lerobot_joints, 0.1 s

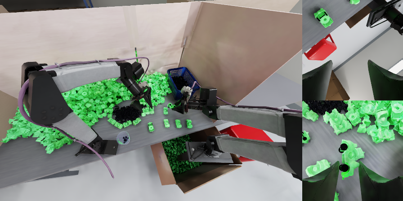R joints 10 70 19 16 -55 -24, 236 -136 96, 32 89 -33, 92 -37 -10, 33. L joints -35 97 79 -66 39 -34, 171 39 179, -30 -56 -77, 5 -82 58, 64. Camera -75 -1 569, 61 3 -79, 3 -100 -2
{"right_j1.pos": 9.6, "right_j2.pos": 70.1, "right_j3.pos": 19.3, "right_j4.pos": 15.6, "right_j5.pos": -55.2, "right_j6.pos": -24.0, "right_grip.pos": 38, "left_j1.pos": -34.7, "left_j2.pos": 97.2, "left_j3.pos": 79.1, "left_j4.pos": -66.1, "left_j5.pos": 39.1, "left_j6.pos": -34.4, "left_grip.pos": 74}

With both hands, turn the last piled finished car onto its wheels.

{"right_j1.pos": 12.0, "right_j2.pos": 68.0, "right_j3.pos": 18.0, "right_j4.pos": 18.2, "right_j5.pos": -64.6, "right_j6.pos": -22.3, "right_grip.pos": 32, "left_j1.pos": -33.2, "left_j2.pos": 100.5, "left_j3.pos": 80.1, "left_j4.pos": -67.3, "left_j5.pos": 49.6, "left_j6.pos": -31.1, "left_grip.pos": 74}
